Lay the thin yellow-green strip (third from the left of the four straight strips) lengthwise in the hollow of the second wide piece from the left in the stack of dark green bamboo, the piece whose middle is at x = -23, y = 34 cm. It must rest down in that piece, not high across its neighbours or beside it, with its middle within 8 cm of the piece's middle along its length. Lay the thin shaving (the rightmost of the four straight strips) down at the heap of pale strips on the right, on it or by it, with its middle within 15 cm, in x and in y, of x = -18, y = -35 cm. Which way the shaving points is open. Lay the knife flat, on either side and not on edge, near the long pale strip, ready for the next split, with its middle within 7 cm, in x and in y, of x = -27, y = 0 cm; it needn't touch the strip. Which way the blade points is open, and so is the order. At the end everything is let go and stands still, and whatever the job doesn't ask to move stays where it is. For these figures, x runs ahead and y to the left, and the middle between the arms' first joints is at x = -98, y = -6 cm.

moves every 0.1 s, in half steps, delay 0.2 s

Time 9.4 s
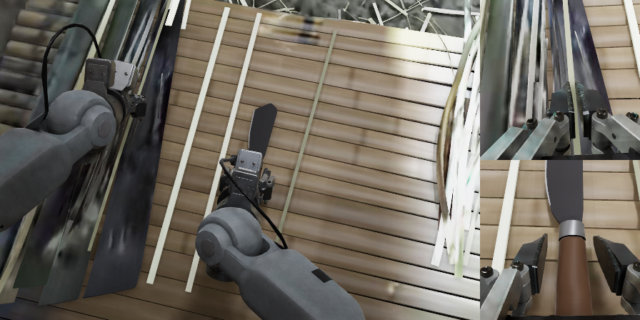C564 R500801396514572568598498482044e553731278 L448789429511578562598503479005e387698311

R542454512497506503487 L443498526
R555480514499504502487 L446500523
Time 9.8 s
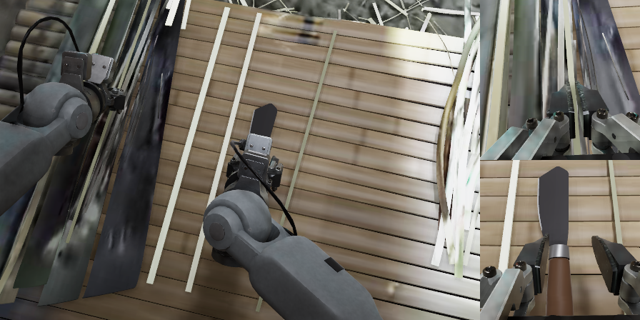C564 R506792398515573567598499480038e558729279 L438789433511578562598503479005e385696310

R522498505498502501492 L476498512e502482506
R524506504498502501493e520482505 L476498512e504480507
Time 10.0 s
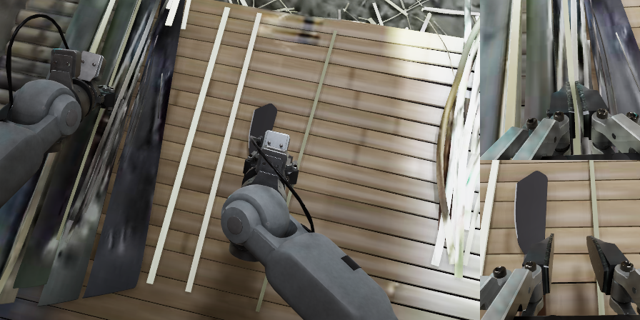C564 R512791399516574566598498478032e561728278 L434790434510578562598504479005e385695310

R531506506498502501495e522480505 L471496514
R528504505 L478496512
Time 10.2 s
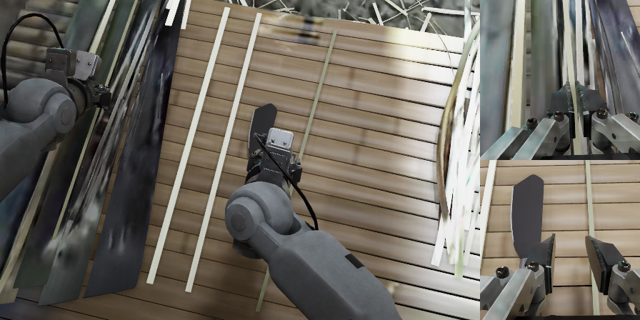C564 R514791399516574565597498478028e562727278 L432790435511578562598503479005e385694310

R519506501 L482496511
R515508500497500503500 L484496510
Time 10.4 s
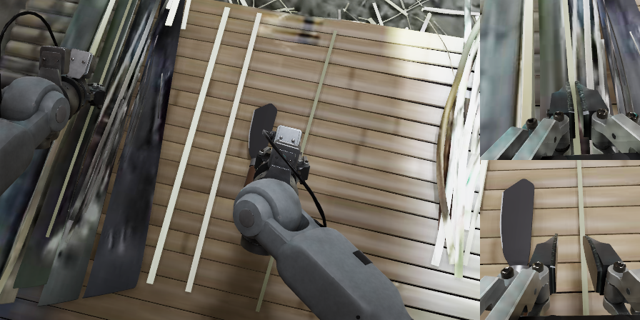C564 R517791400517574565597498477025e563726279 L430790436510578562598503479005e385693311

R515506500 L486498510
R517504502 L486496510
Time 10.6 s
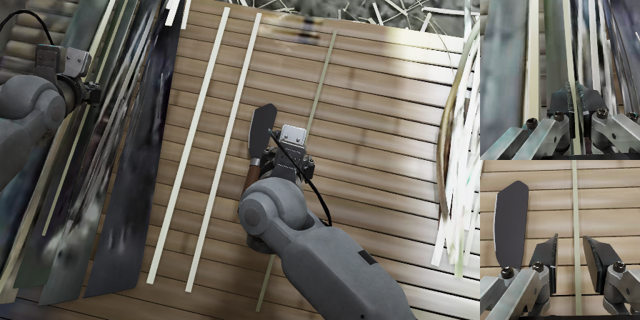C564 R519791401517574565597498477025e564725279 L428790436510578562598504479005e385693311

R515504500 L489496507e506484507
R510504499498502501500 L493496506e506482509
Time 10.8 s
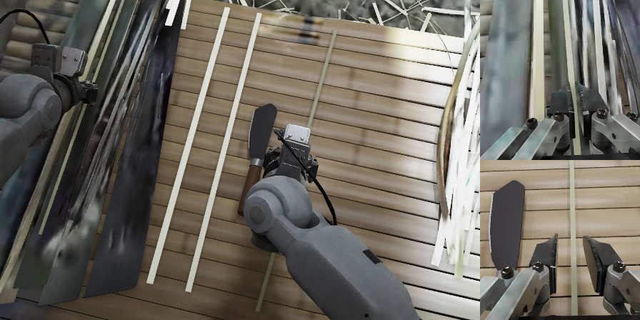C564 R520792401516575565597499477025e565725278 L426790437510578562598504479005e385692311

R504504499 L496496507
L502496506
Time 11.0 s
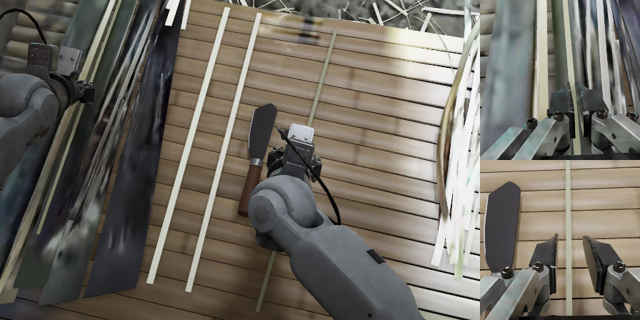C564 R522792401516575564597499477025e566725278 L425790437510578562598503480005e385691311

R498504499e504488507 L505496505
R499504498e504488507 L505494503
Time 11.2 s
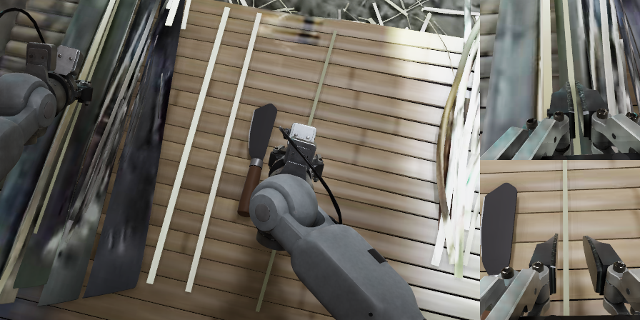C564 R522792401517575564597498476025e566725278 L424790437510578562598504479005e385690312

L505494503
R501504498 L505494503
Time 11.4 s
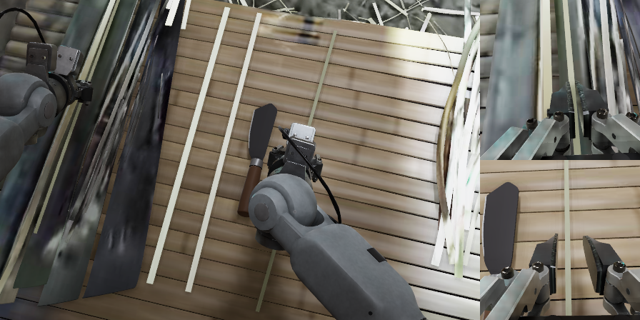C564 R522792401517575564597499476025e566724279 L424791438510578562598504479005e385690312

L503496503
hold
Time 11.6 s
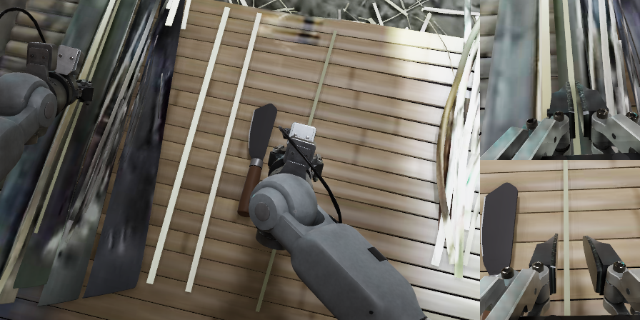C564 R522792401517575564597499476025e566724279 L425790438510578562598504479005e385690312

hold
hold
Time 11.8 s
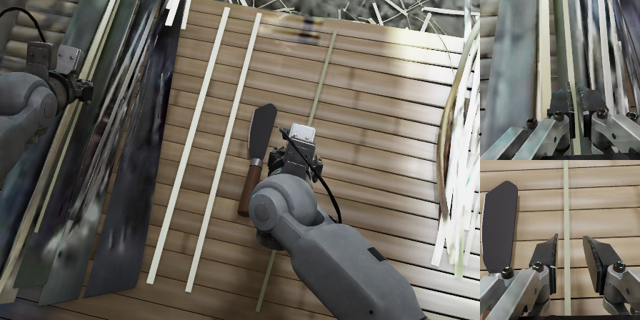C564 R522792401517575564597499476025e566723279 L425790438510578562598504479005e385690312

hold
R500530506 L504524499
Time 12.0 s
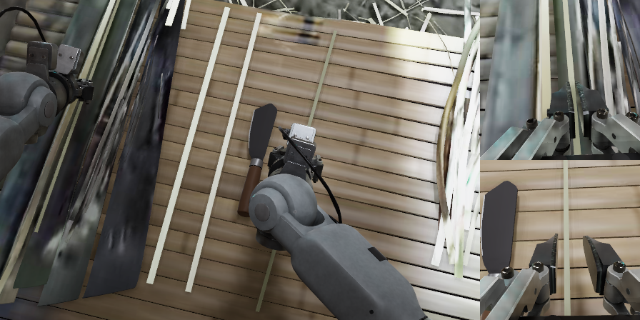C564 R522792401517575564597499476025e566723279 L425790438510578562598504479005e385690312

R501558510 L506548498
R502568508 L504558493
R502544501 L497538495
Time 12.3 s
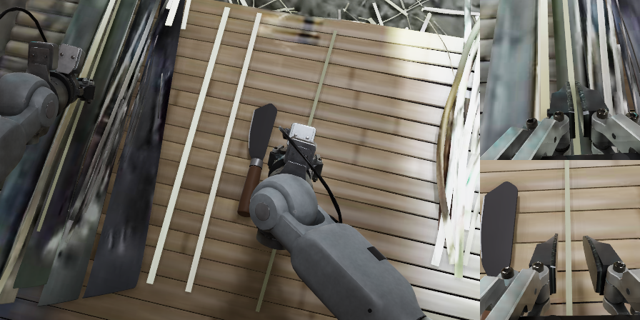C564 R522795402516575564597499476025e565724279 L426792439511577563598503479005e386691312

R502520499 L493520498
R499516502 L496520499
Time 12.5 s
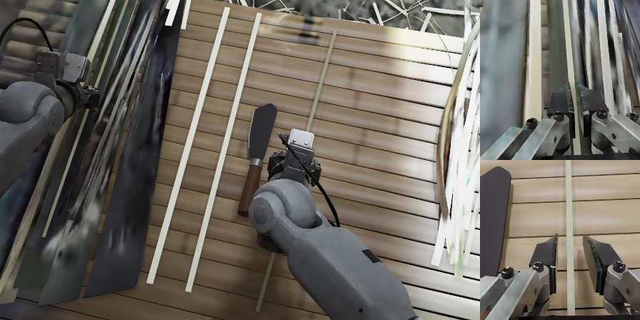C564 R522801403516575564597499476025e563725279 L427797438511578562598503479005e388694313

R497526503 L499528498
R498520501500500500475 L499522496498500501514
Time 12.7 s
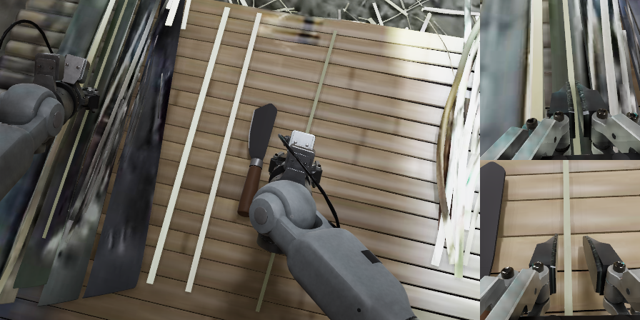C564 R523803403517575564597499476025e562725279 L426798438511577562598503479005e389695313

R499510498499500498475 L495510497499500502511
R496502501500500500485 L495504497499500502509
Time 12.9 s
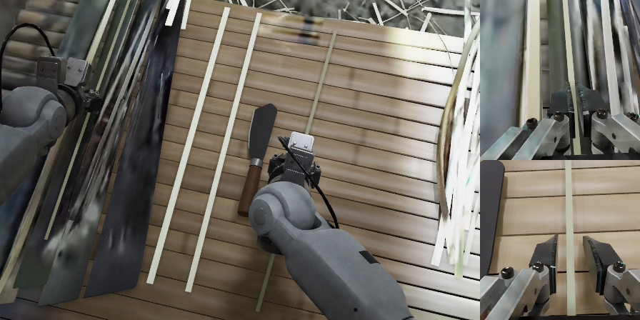C564 R523805403517575564597499476021e561726280 L427800438511578562598503479005e390696313

R496500499 L497504497
hold
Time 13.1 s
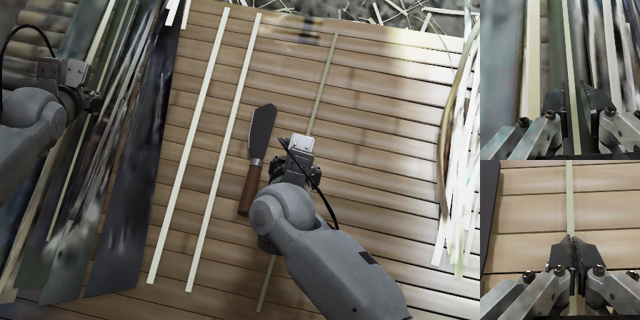C564 R523805403517575564597499476005e561726280 L426801438511578562598503479014e390696313

hold
hold
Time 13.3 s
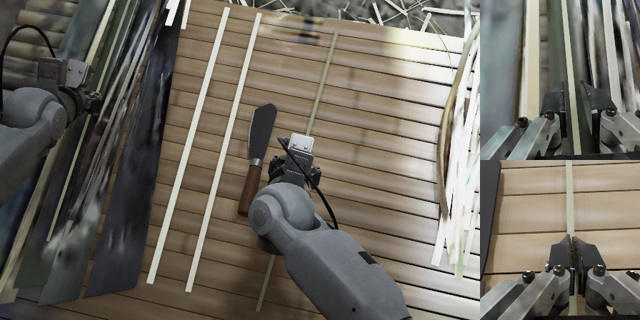C564 R523805403517575564597499476006e561726280 L426801438510578562598504479015e390696313

R498494501 L498484499
R498490501 L499468498
R502466499 L496428486501500498508
R509442502 L497400474501500498508
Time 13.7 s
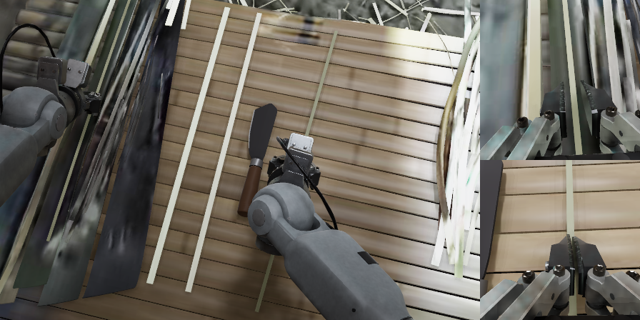C564 R522805403517575564597499476006e561726280 L426800437510578561598504479015e389695313

R516428506 L498388459501500498540
R520430505 L507392447501502498539
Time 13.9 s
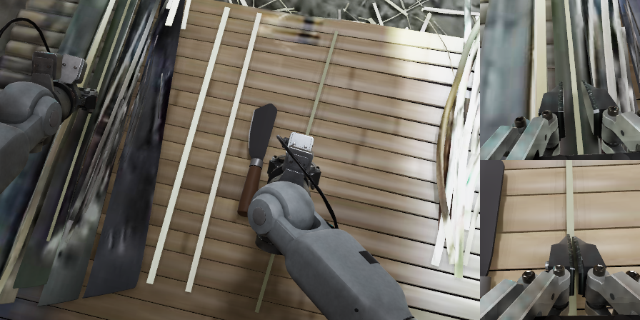C564 R523802403517576563597498476006e563725280 L424793435509578561598505480019e384691311

R515458502 L507436463501504498529
R505482503 L511474487501502498510
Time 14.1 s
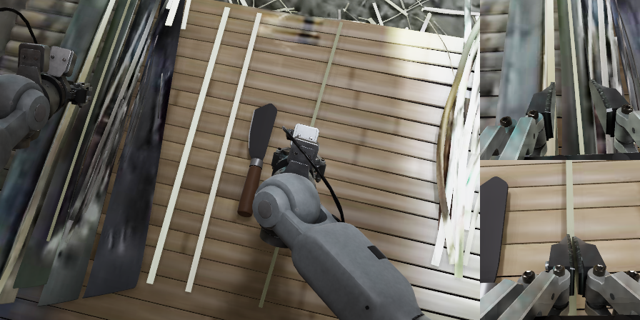C564 R525795403517576563597499476006e565723280 L423782431509578562598505480040e377686307

L509500496
hold
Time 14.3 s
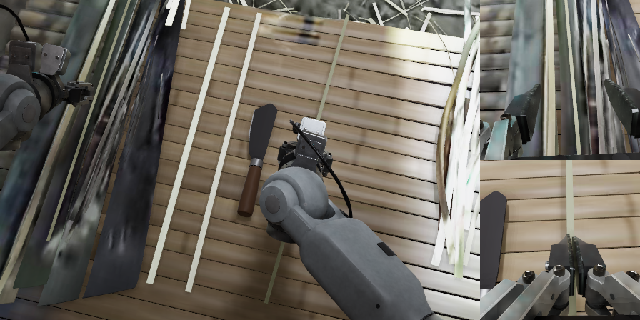C564 R526792404517575564597499476006e567722279 L423776428510578562598504480059e373683304

hold
hold
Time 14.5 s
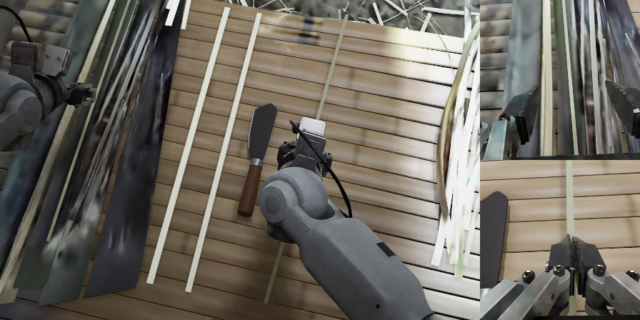C564 R526792404517575564597499476006e567722279 L424776428510578562598504480059e373683304

R526500497500498500496
R553500496500496500496
R575500495
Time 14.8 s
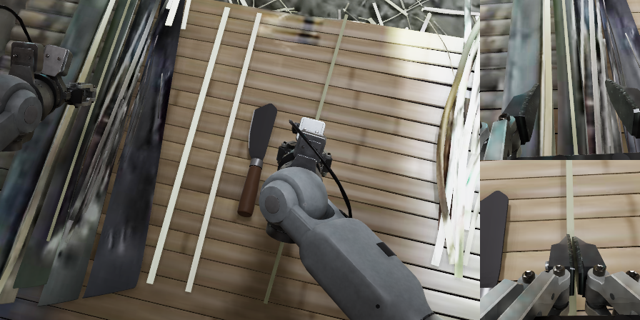C564 R526791403516575564597499476006e568722279 L424776428510578562598504480059e373683304

R573496495499498498496
R565494497
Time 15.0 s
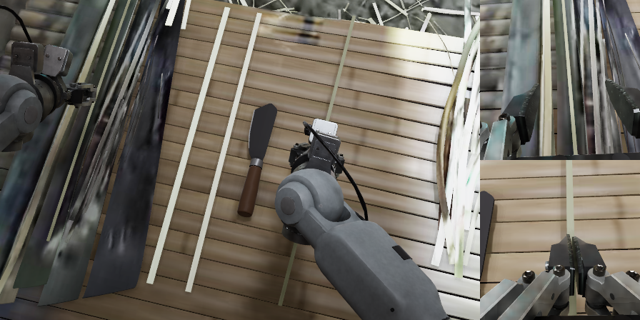C564 R533792403516575564597499477006e572721277 L424776428510578562598504480059e373683304

R568494499502496499496
R569496496
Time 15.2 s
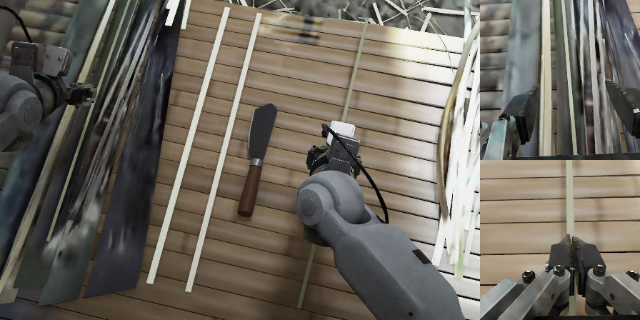C564 R540792402516576563598498478006e577720275 L424776428510578562598504480059e373683304

R571496496
R569496496500498500496
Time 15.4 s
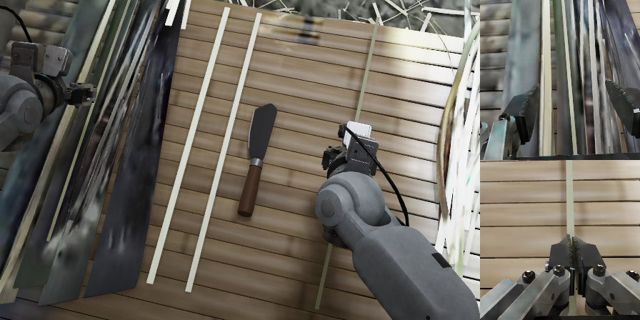C564 R547792401515575564598499479006e581719272 L424776428510578562598504480059e373683304

R570494498
R574494497502498499496
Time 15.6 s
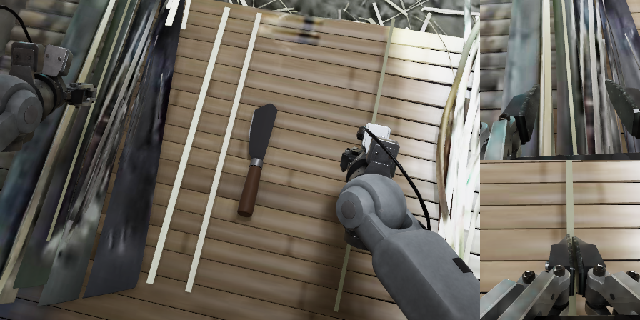C564 R554792401514576564598499480006e585717270 L424776428510578562598504480059e373683304

R572506498
R573516495499498498496
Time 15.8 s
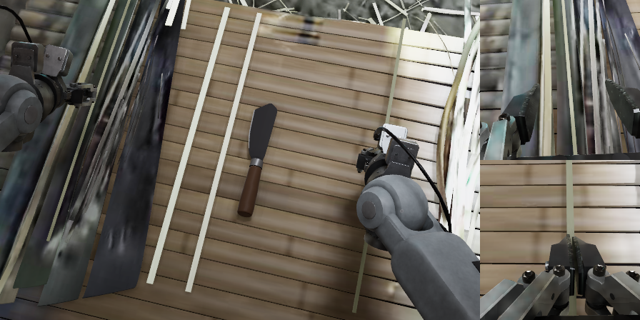C564 R561792400513575564598499481006e588716267 L424776428510578562598504480059e373683304

R569520494
R545514498
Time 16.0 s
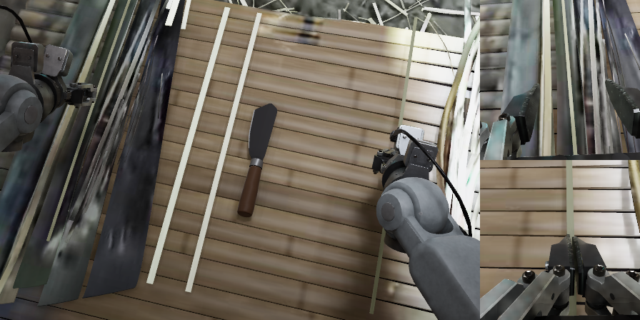C564 R567792400512575565598499482006e591715265 L424776428510578562598504480059e373683304

R521510501
R509516502e503490505
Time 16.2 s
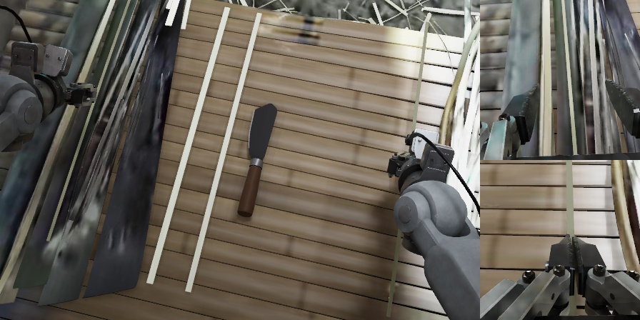C564 R573794399513575564598499482006e593714264 L424776428510578562598504480059e373683304

R511524501e502490506
R512544499
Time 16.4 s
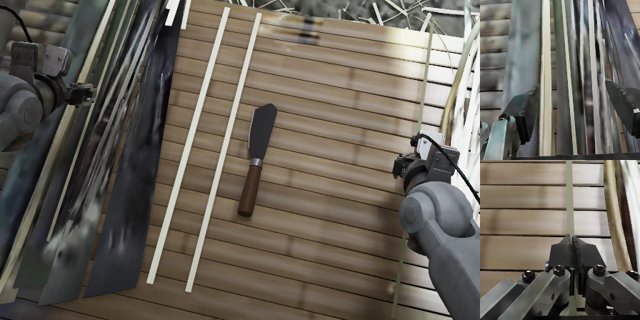C564 R575795399513575564598499482006e593714264 L424776428510578562598504480059e373683304

R510560499
R503548497500498500516
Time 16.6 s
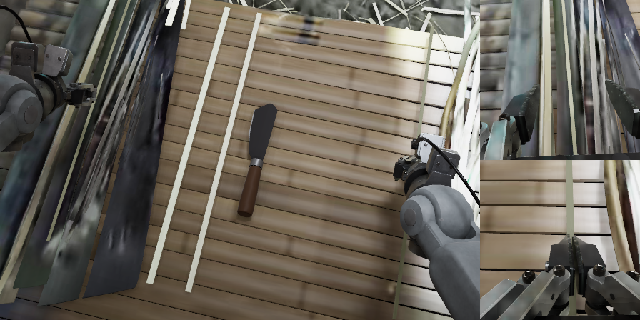C564 R576798399513575565598499482006e593713265 L424776428510578562598504480059e373683304

R505522497498500501516
R505500503500500500513
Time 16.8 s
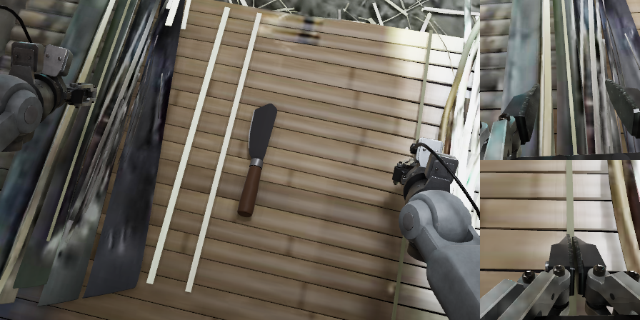C564 R576804399512575565598499482006e591714265 L424776428510578562598504480059e373683304

R501496504
R499496502
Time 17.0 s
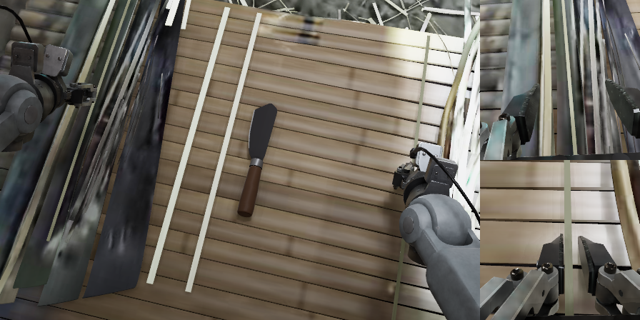C564 R577805399512576564598499482018e591715265 L424776428510578562598504480059e373683304

hold
hold
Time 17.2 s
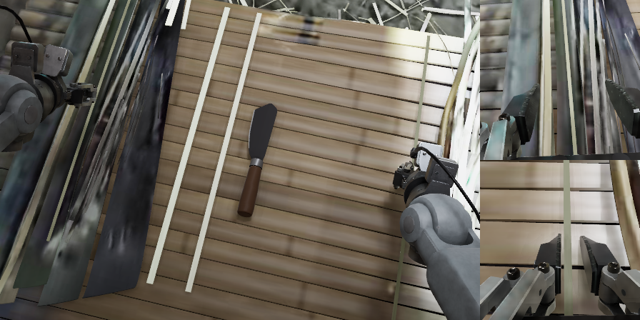C564 R577805399512576564598499482020e591715265 L424776428510578562598504480059e373683304

R500482500
R499468498
R498430486500500500507
R493400475500500500507
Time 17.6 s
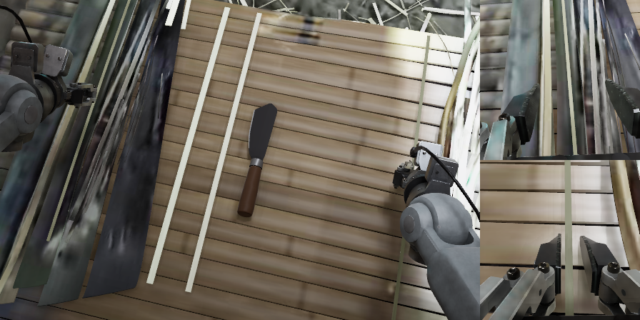C564 R576803399512575564598499483020e592714265 L424776428510578562598504480059e373683304

R486386462502500499539
R474392449502498501535
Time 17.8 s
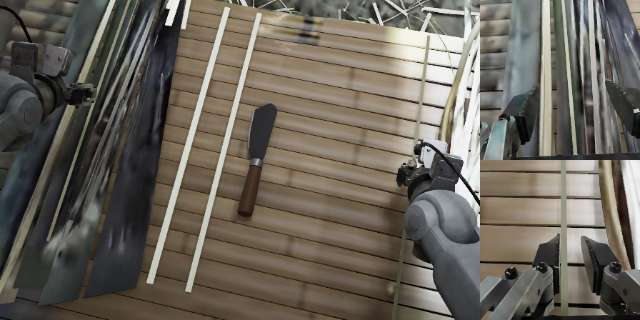C564 R577796396513576564598498482023e595712262 L424776428510578562598504480059e373683304

R478438464502496501525
R487476489502498501507
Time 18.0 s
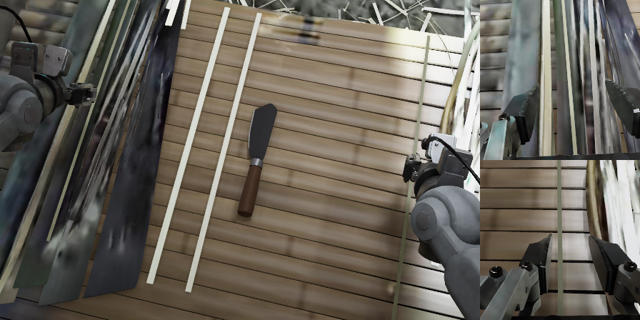C564 R577785392514576564598498481044e600708259 L424776428510578562598504480059e373683304

R495502497
R499504498
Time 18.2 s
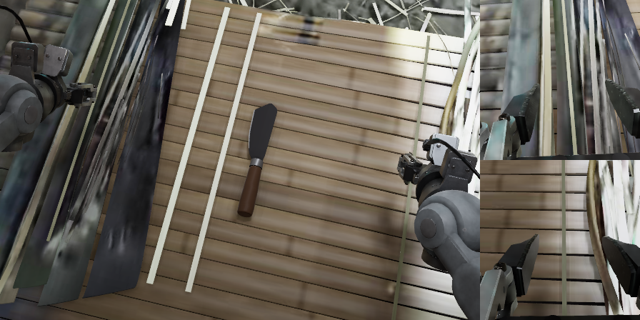C564 R575780390512575565598499482060e602706256 L424776428510578562598504480059e373683304

R499504498
hold
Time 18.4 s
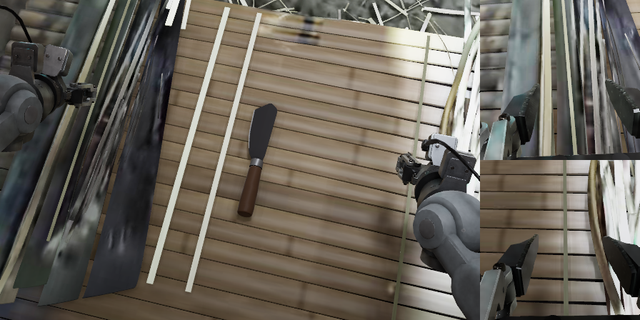C564 R574780390512575565598499482060e602707256 L424776428510578562598504480059e373683304

hold
hold
hold
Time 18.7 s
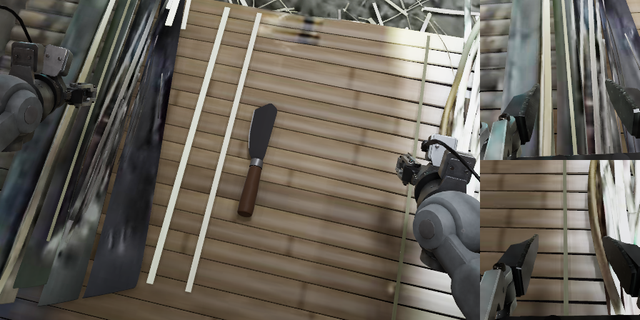C564 R574780390512575565598499482060e602707256 L424776428510578562598504480059e373683304

hold
hold
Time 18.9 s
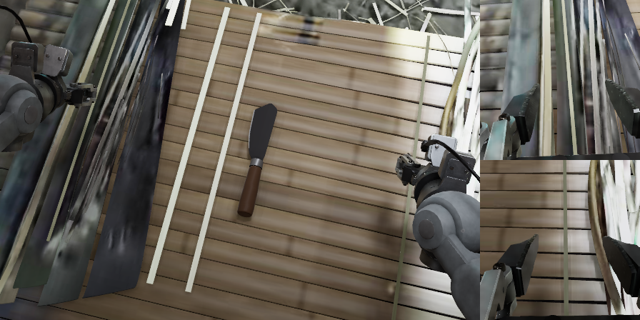C564 R574780390512575565598499482060e602707256 L424776428510578562598504480059e373683304

hold
hold
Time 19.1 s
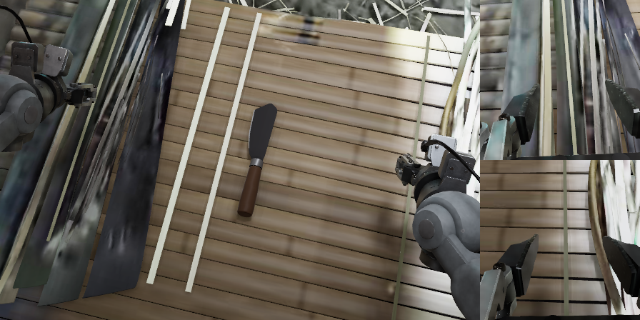C564 R574780389512575565598499482060e602707256 L424776428510578562598504480059e373683304

hold
hold
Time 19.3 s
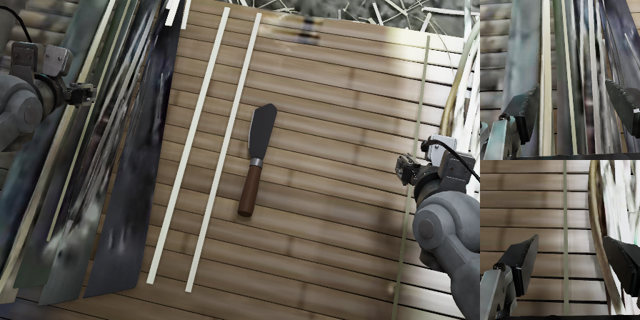C564 R574780389512575565598499482060e602707256 L424776428510578562598504480059e373683304

hold
hold
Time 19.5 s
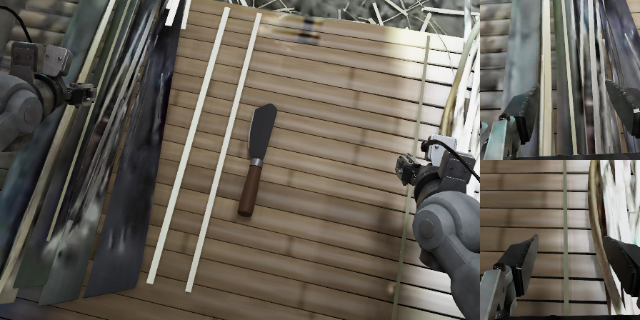C564 R574780389512575565598499482060e602707256 L424776428510578562598504480059e373683304

hold
hold
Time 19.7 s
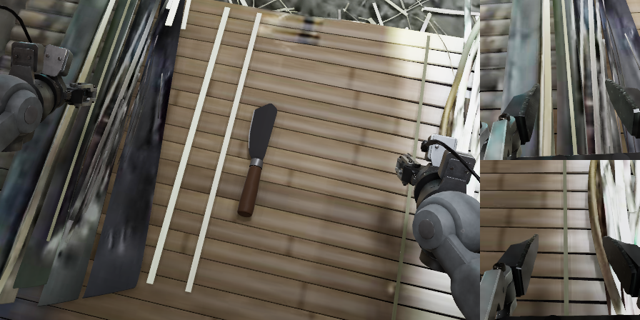C564 R574780389512575565598499482060e602707256 L424776428510578562598504480059e373683304

hold
hold
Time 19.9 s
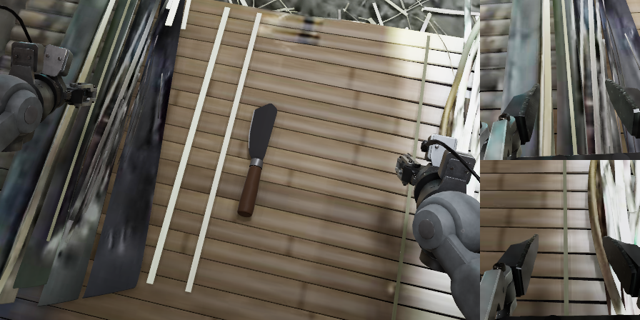C564 R574780389512575565598499482060e602707256 L424776428510578562598504480059e373683304

done
